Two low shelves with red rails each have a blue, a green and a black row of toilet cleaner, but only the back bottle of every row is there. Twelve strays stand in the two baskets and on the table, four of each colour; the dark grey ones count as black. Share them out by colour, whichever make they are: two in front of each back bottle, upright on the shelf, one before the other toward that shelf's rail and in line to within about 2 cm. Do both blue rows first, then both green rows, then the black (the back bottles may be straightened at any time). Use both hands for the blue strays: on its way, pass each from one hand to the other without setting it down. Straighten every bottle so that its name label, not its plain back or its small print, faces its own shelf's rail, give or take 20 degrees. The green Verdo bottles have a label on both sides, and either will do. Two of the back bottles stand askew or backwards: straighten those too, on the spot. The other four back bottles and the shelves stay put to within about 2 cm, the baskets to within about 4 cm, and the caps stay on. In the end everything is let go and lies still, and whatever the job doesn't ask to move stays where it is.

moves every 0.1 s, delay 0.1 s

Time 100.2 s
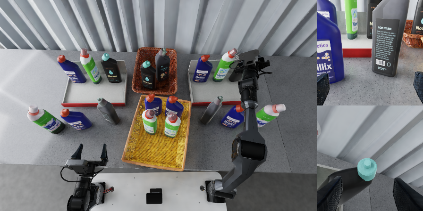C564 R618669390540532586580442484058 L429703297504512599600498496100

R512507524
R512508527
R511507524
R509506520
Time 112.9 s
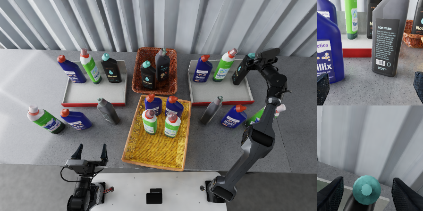C564 R624674398489532594596480518056 L429703297504512599600498496100

R497487461501498509500
R493487468499505513500
R489490478496511516500
R489494487495515519500
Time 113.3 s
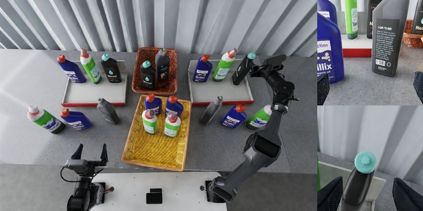C564 R626672386494535593598485512057 L429703297504512599600498496100

R488498493495517519500
R490500496497517518500
R492500498498517517500
R493500499500516516500
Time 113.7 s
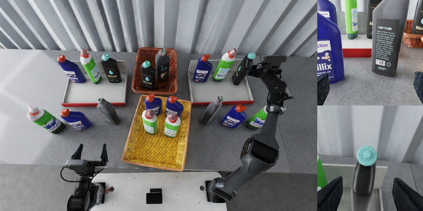C564 R623672384506542591600498494057 L429703297504512599600498496100

R493499499502516515500
R493498500504516513500
R494497501505515512500
R494496501505514511500
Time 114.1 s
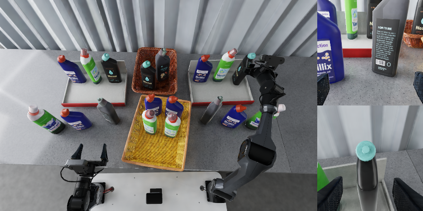C564 R622673383516544588598507479057 L429703297504512599600498496100

R495496501506514510500
R494495502507513510500
R494495503508512509500
R494495504508511508500
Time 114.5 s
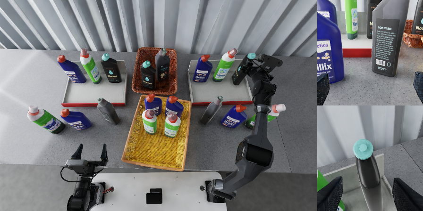C564 R620673382527544586591518462057 L429703297504512599600498496100

R493495504508510508500
R493496504509510507500
R493496504509509507500
R493495504510509507500
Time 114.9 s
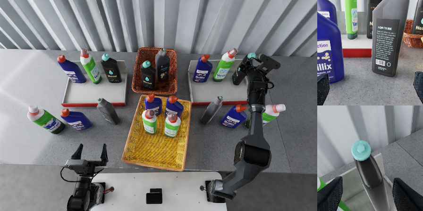C564 R619673382534542584584525453057 L429703297504512599600498496100

R494494504509508506500
R495494505510508506500
R495494506510508505500
R498496510508505503500
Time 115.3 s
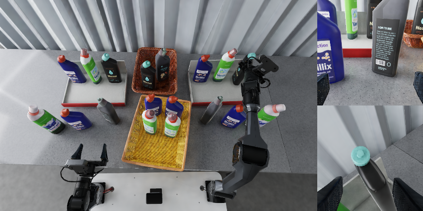C564 R618671383542537583576536446057 L429703297504512599600498496100

R501498514506502502500
R501502512
R500505510
R500505506
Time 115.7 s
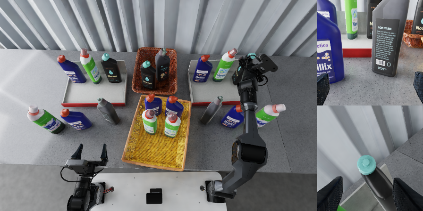C564 R618669385544533584572542446057 L429703297504512599600498496100

R500504505
R500504505
R500504505
R500503504
R500502502
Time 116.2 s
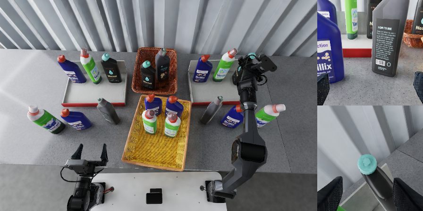C564 R618670386543533584573542446057 L429703297504512599600498496100

hold
hold
hold
hold
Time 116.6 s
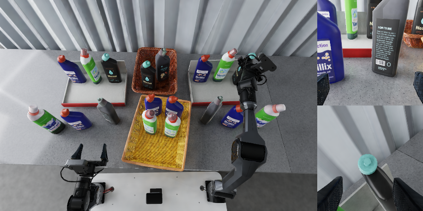C564 R618670387543532584573541446057 L429703297504512599600498496100

R505501508500503500500
R509502516500505499500
R514506523500505499500
R516510526499504500500
R514510523
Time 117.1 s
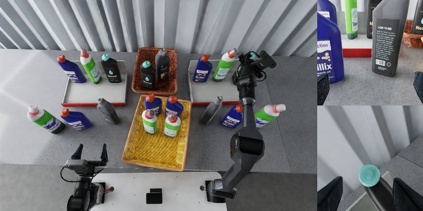C564 R621671394546530583572542445057 L429703297504512599600498496100

R513509518
R510506510
R507504505
R504500500499501500460
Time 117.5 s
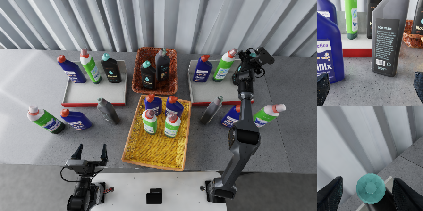C564 R624675400547532583572541444057 L429703297504512599600498496100

R503497497499501500460
R503496496500501500460
R500496496500500501471
R500496496500500502471
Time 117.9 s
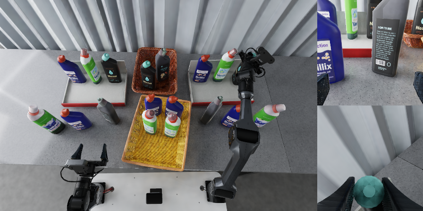C564 R625676401547532582572540443030 L429703297504512599600498496100

R500496496500501502471
R498480496505499499490
R495464496509498497490
R494445495512495495490
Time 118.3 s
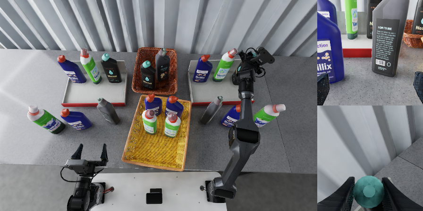C564 R625676401547532582572540443030 L429703297504512599600498496100

R492427493515492493490
R492421493517488493490
R492416492519486493490
R493420491520486492490
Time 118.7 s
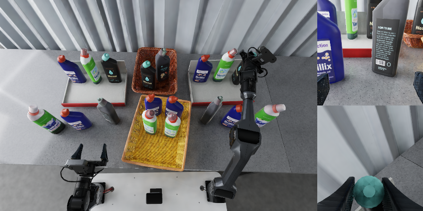C564 R625674401542533585575541447030 L429703297504512599600498496100

R495426491519487492490
R496432491519489493490
R498436491518491494490
R499439491517491496490
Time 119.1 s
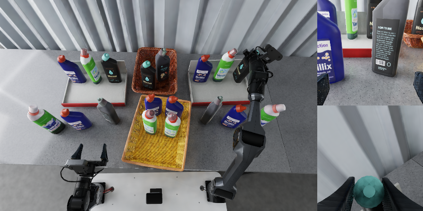C564 R625670400529531590581542459030 L429703297504512599600498496100

R500440491517491496490
R500442491516490497490
R499445493515490498490
R496447494515486499490
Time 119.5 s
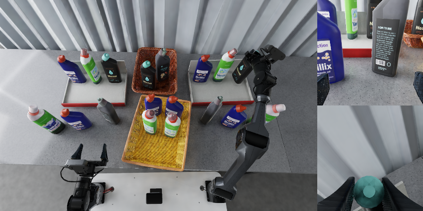C564 R625669400516531594586543471030 L429703297504512599600498496100

R494451495514482500490
R491451495514480500490
R488450494514479500490
R486449493514482501490
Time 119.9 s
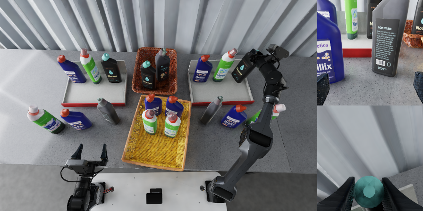C564 R624669400496530595590543490030 L429703297504512599600498496100

R485448492514485501490
R487454492514491503490
R489460493513496504490
R491462494513499504490
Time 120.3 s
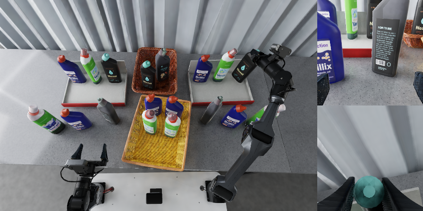C564 R624670400485530594590543501030 L429703297504512599600498496100

R492459494513500504490
R492452493515500504490
R492446493516500504490
R492454494513500504490
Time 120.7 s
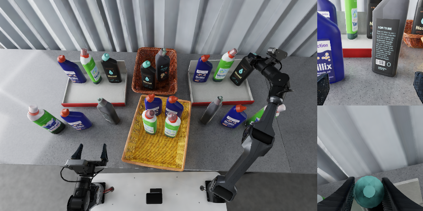C564 R623675400484532594590543501030 L429703297504512599600498496100

R492464495510499503490
R492473496507498503527
R492480497505498503527
R493481488504497503524 L499494503497500500460
